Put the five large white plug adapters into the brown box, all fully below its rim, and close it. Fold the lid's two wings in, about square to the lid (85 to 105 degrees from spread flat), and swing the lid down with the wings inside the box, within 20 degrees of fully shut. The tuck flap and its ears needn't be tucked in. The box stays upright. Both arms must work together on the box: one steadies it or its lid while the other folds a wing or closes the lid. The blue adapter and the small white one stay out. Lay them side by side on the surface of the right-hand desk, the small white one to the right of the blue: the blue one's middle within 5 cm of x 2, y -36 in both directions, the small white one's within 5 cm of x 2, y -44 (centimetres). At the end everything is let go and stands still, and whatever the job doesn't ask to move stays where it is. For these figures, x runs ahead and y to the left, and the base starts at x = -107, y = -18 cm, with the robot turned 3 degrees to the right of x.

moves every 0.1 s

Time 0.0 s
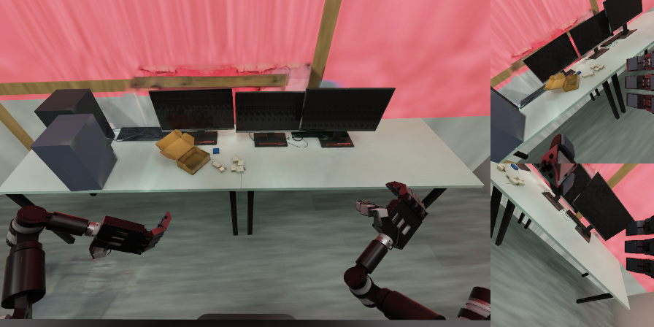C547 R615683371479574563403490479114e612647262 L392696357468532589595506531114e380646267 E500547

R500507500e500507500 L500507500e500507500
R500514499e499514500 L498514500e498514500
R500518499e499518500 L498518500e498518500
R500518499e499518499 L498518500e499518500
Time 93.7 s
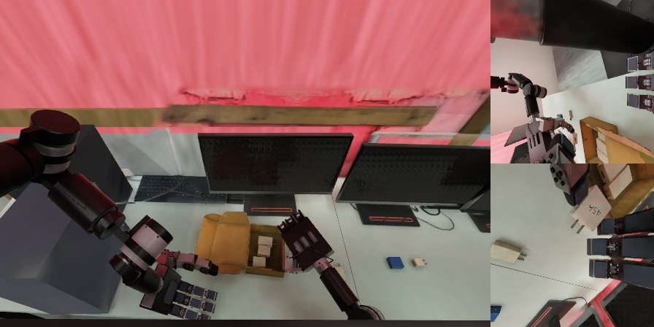C547 R541699336537592513483521404030e621644242 L476683300599499488494584447114e397588331 E500547

R439490524503502498500
R444494522503502498500
R448499520503502499500
R468516513
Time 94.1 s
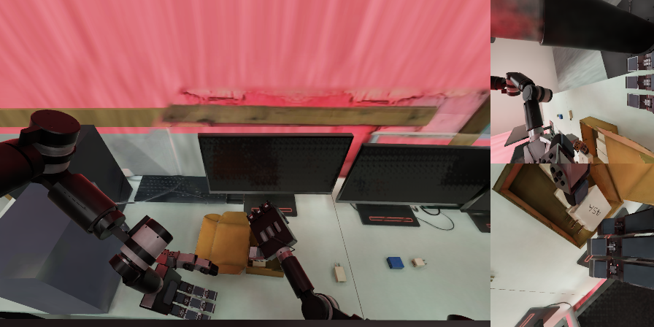C547 R519699345540590516481525405030e598646250 L476683300599499488494584447114e397588331 E500547

R485530506
R496528503
R499519502
R499508501501501500516
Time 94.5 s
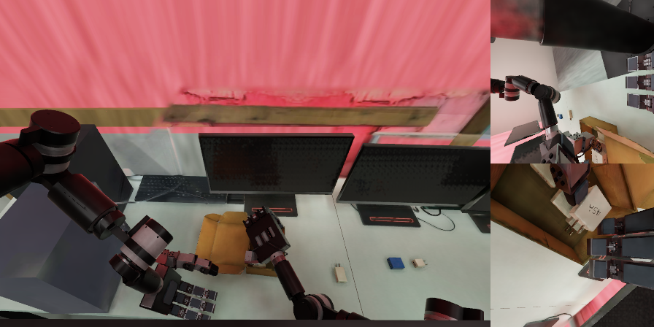C547 R518710346541590516481526405035e593646256 L476683300599499488494584447114e397588331 E500547

R500502500500501499516
R500500499500500500518
R500500500500500500514
hold
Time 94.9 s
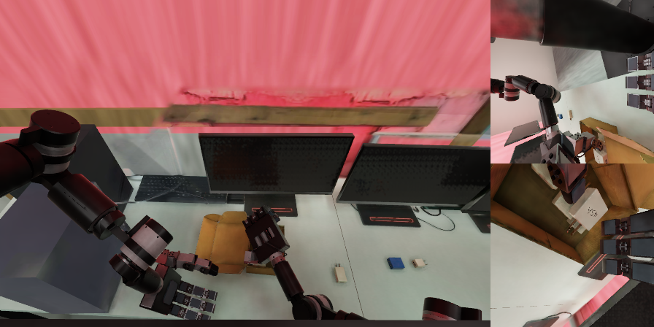C547 R518709346541590517480526406059e592646256 L476683300599499488494584447114e397588331 E500547

hold
hold
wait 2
R500489500
R500477500
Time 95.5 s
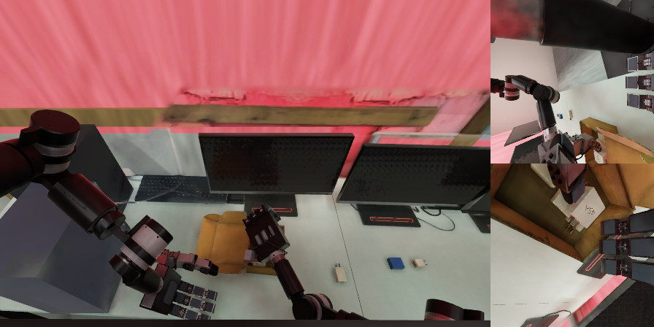C547 R518706347541589517480527406058e592646254 L476683300599499488494584447114e397588331 E500547

R512475495498507501500
R524477490496514502500
R539491483494523503500
R548502479493530504500
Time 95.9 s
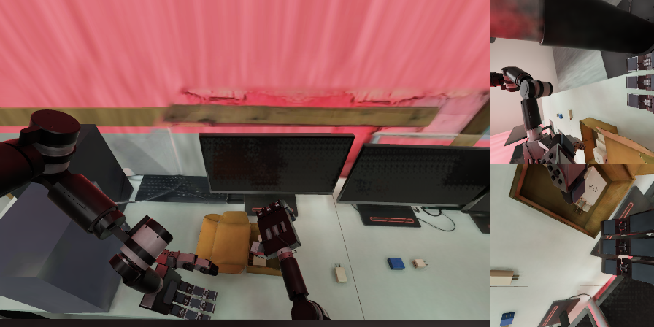C547 R530698342541591501456521413058e589644243 L476683300599499488494584447114e397588331 E500547

R553507477492533503500
R552505477493532503500
R552505478493532503500
R553505478492532503500
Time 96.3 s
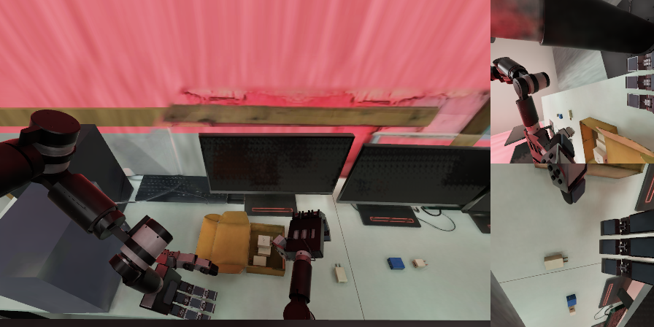C547 R553700334531591474420511441058e579639236 L476683300599499488494584447114e397588331 E500547

R553505479493533503500
R552505479493533503500e488497511
R550505480493531503500e493500515
R549505482494530503500
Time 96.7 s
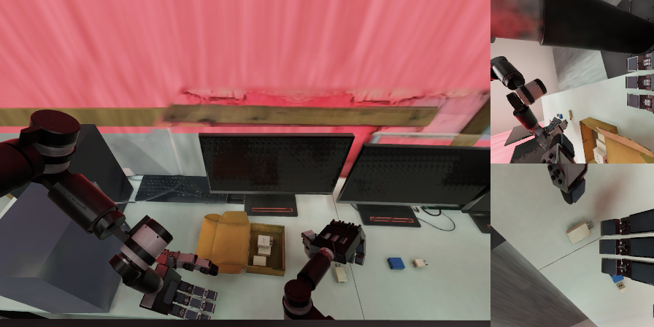C547 R576703325510588454401503484058e574637239 L476683300599499488494584447114e397588331 E500547

R535503487495521502496
R521501492497513501500
R509501496499506501500
R503500499e505503504
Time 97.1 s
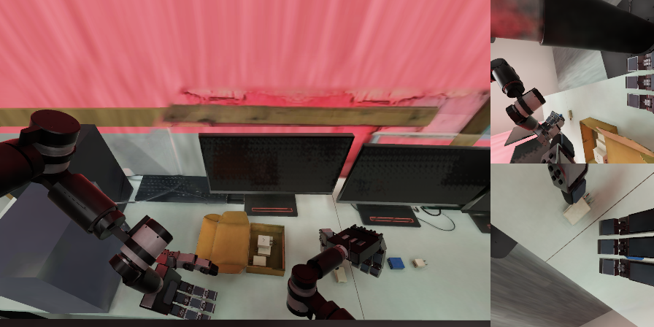C547 R584703322500587450400501501053e573637242 L476683300599499488494584447114e397588331 E500547

Re505503504
hold
hold
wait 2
R500509499
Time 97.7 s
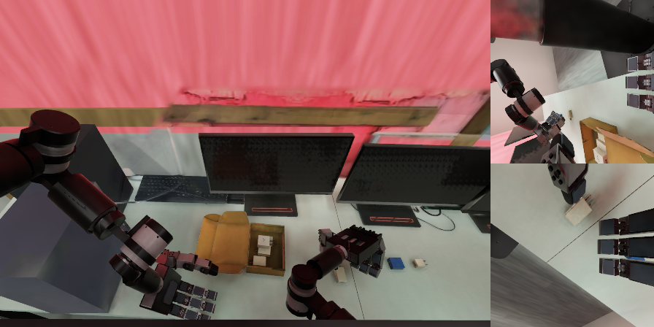C547 R584704322500587450400501501053e574638243 L476683300599499488494584447114e397588331 E500547

R501518498500499499500
R501524498
R501527499
R501520499
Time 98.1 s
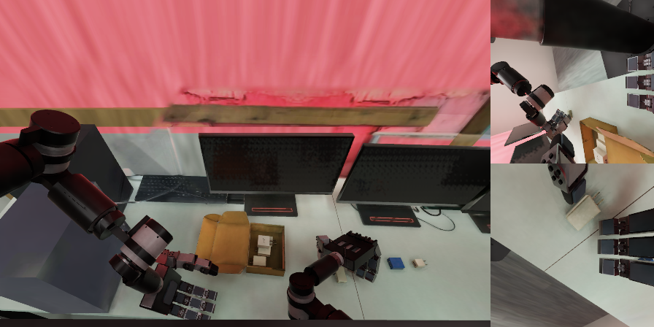C547 R584714320501586450400501500053e575639246 L476683300599499488494584447114e397588331 E500547

R501512500e506504507
R503508500500499500476e508504505
R505508500500500500476
R503505500500500500494
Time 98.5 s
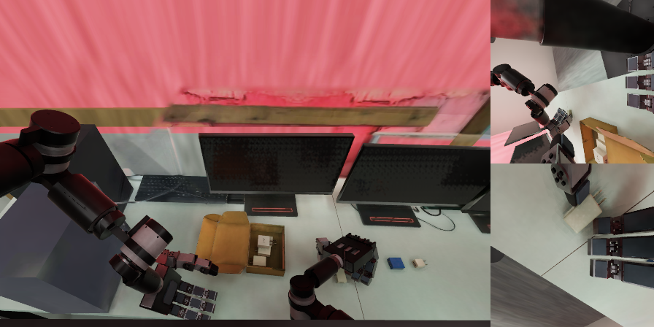C547 R585717321501587450400501500024e576640248 L476683300599499488494584447114e397588331 E500547

R501502500500500500490
hold
R501500500
R501496500
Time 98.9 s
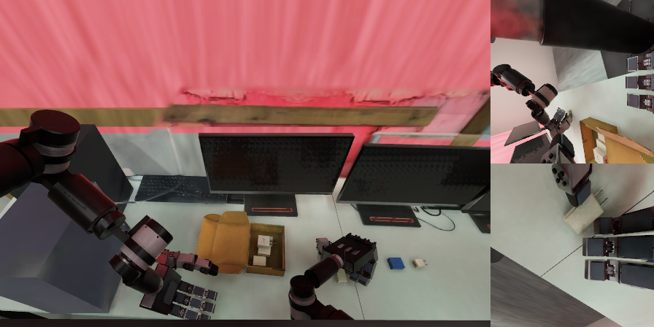C547 R585717321501587450400501500019e577640247 L476683300599499488494584447114e397588331 E500547

R500492500
R500481500
R500471500e506502492
R500476500e507503495
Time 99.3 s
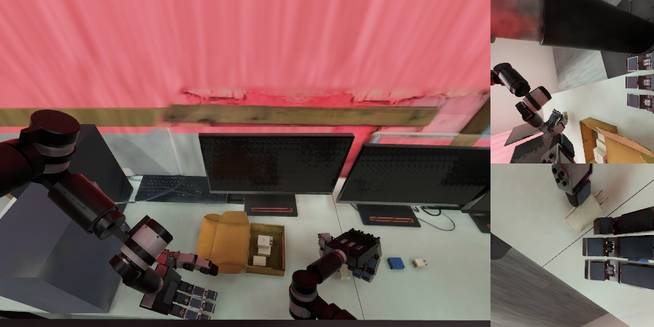C547 R585708321501587450400501499019e578640245 L476683300599499488494584447114e397588331 E500547

R500484500
R501492499
hold
hold
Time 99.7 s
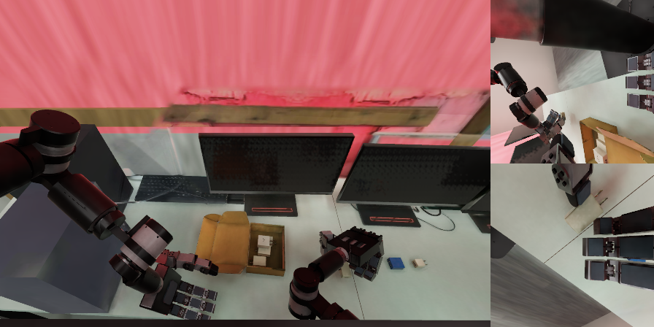C547 R585705321501587450400501500019e579641244 L476683300599499488494584447114e397588331 E500547

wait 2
R492499502501495500500
R485498503502491501500
R469494507505482502500
R455492510508474503500
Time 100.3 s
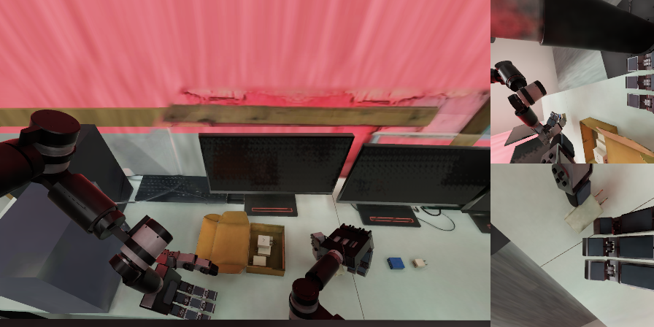C547 R575704323509589456402500480019e582641240 L476683300599499488494584447114e397588331 E500547

R448491510509470503500
R448491510509469503500
R447490511510468503500e532508496
R448490511510468503500e534509504
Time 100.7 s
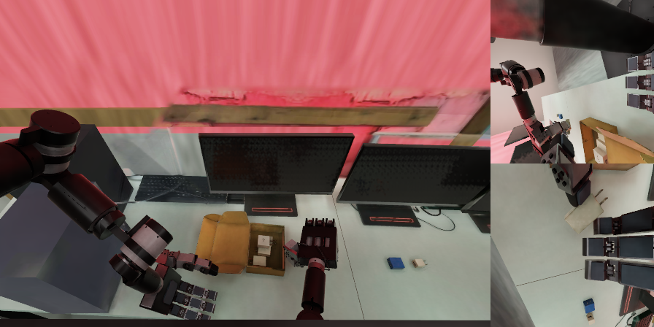C547 R552699328520595476421501438019e592643236 L476683300599499488494584447114e397588331 E500547

R448491512510469503500
R448491512510469502500
R448491512510468502500
R448490512510468503500
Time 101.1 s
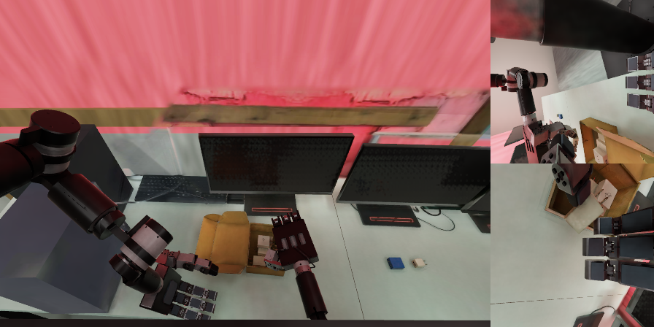C547 R529696332520598500458509410019e605646244 L476683300599499488494584447114e397588331 E500547

R454495512509472502500
R459500512508474501500
R476517508505484500500
R491532505503494500500
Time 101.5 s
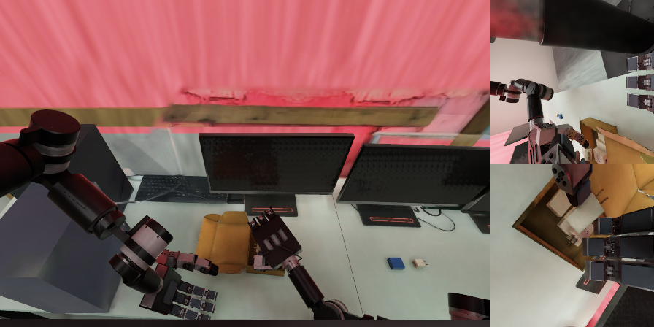C547 R515700336516598514486516402019e611648258 L476683300599499488494584447114e397588331 E500547

R497529502
R499518502e489500496
R500508501501500499517e493500490
R501503499500500499517
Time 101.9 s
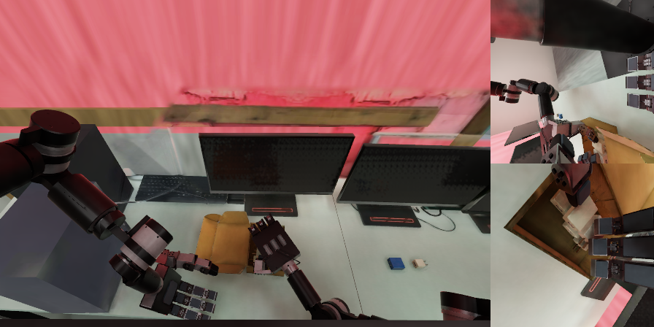C547 R515707337516598515486518403033e607648259 L476683300599499488494584447114e397588331 E500547

R500500499500500500519
R500500499500500500514
hold
hold
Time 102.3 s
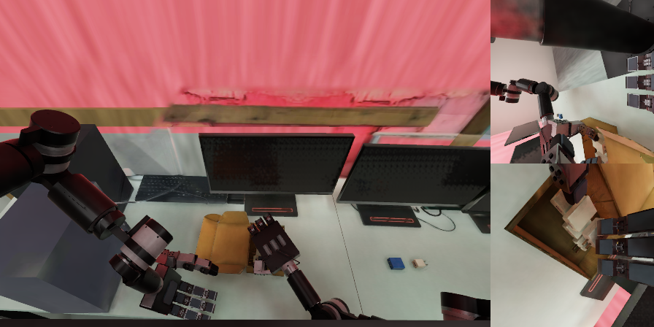C547 R515707337516598515486518403048e608648258 L476683300599499488494584447114e397588331 E500547

hold
hold
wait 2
R508491501498499501500
R517481502496498503500
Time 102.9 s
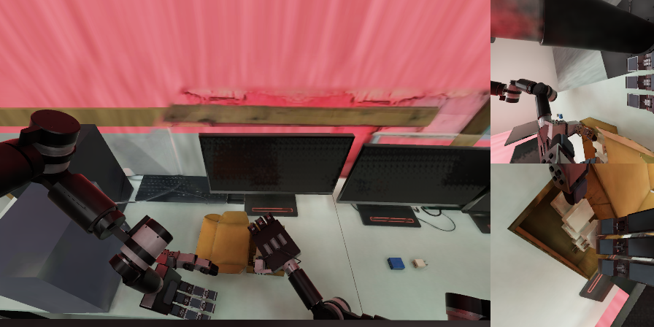C547 R516704336514598513487515402049e612647258 L476683300599499488494584447114e397588331 E500547

R534486503492497505500
R546493503489496507500
R539498503491497505505
R525499503495498502505
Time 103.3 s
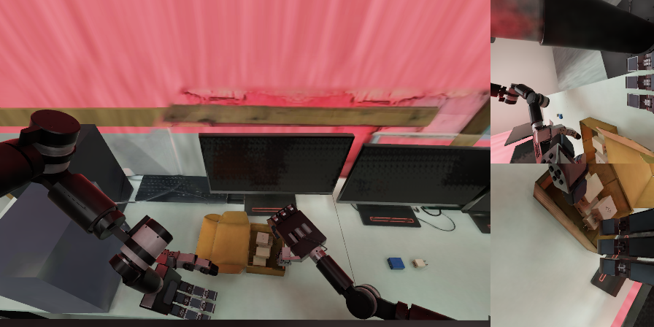C547 R531701338506600501491502400052e630644260 L476683300599499488494584447114e397588331 E500547

R511500501497499501500
R503500500
hold
hold
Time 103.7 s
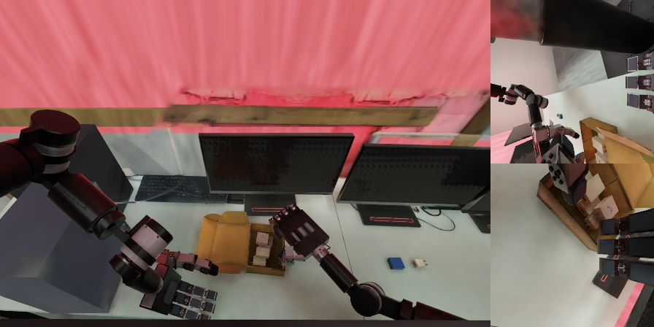C547 R532700338505600500492500400052e632643260 L476683300599499488494584447114e397588332 E500547

hold
R500505500 L494502506
R501510500 L488504511
R501512500 L474507523500499501500
R500511501 L464509532e444501495
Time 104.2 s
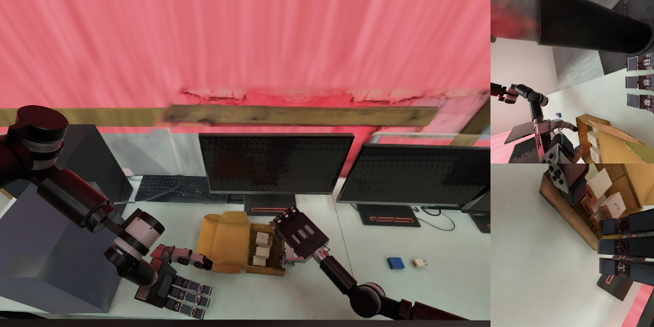C547 R533704337505600499491500400052e632644261 L468685306599500487493584446114e389586332 E500547

R500508501 L465509542500497500500e440502491
R500505500 L470509546500496500500
R500502500 L485505549
Re497501494 L497501553e483499495
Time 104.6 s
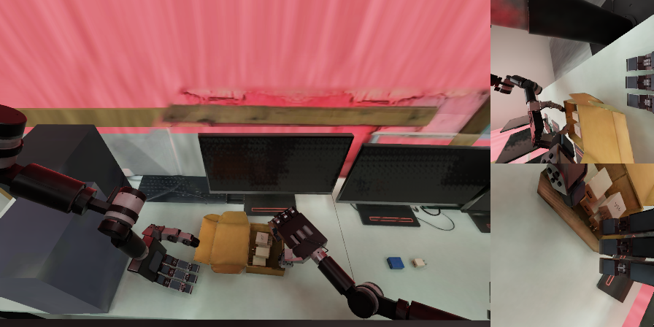C547 R532705338503600499491500400052e631644262 L459688326599500489494584447114e373584330 E500547

Re497501493 L503499555e487506494
L503500555
L511500542
L518500531
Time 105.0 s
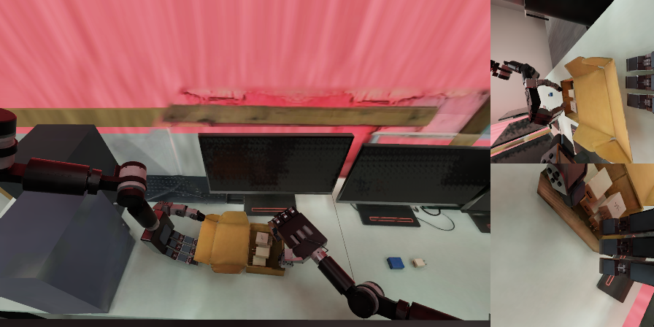C547 R532705338504600500491500400052e630644260 L461688346600501491494584447114e372586329 E500547

L527497516e516517499
L531496504e518520498
L523484499
L515470498
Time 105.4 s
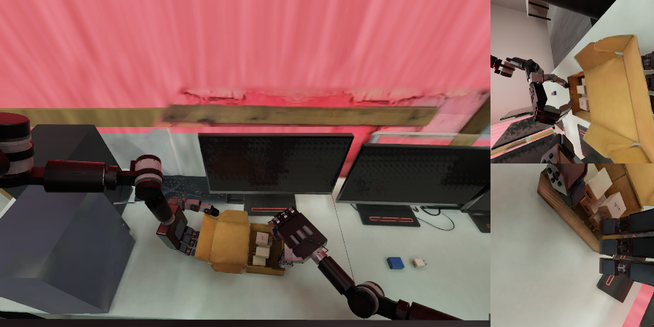C547 R532705338504600500491500400052e630644260 L472683348600501490494584446114e379589329 E500547

L512462501
L513461499e500496501
L519462499e505503500
L523465498
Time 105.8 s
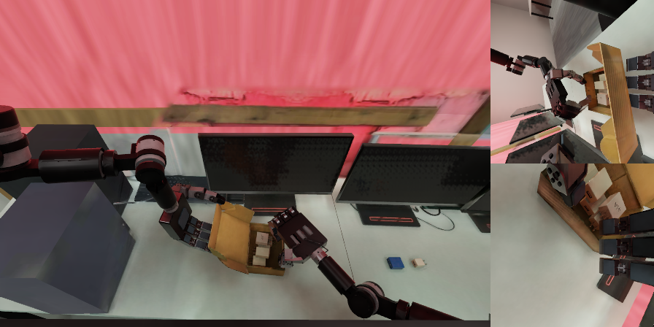C547 R532705338504600500491500400052e630644260 L479667348600500491495584447114e381586330 E500547

L528470497
L532474496
L529480496e524510499
L522487498e519517496
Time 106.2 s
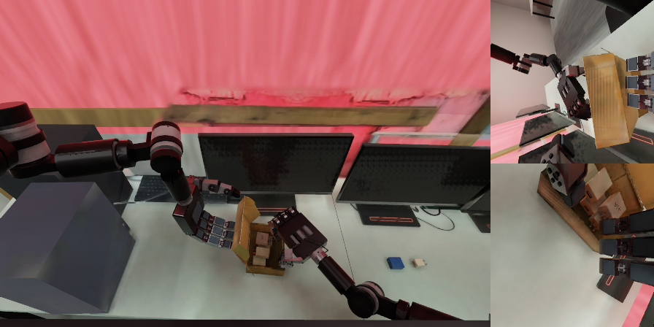C547 R532705338504600500491500400052e630644260 L492656347600500491495585447114e390586332 E500547

L510497498
hold
hold
hold
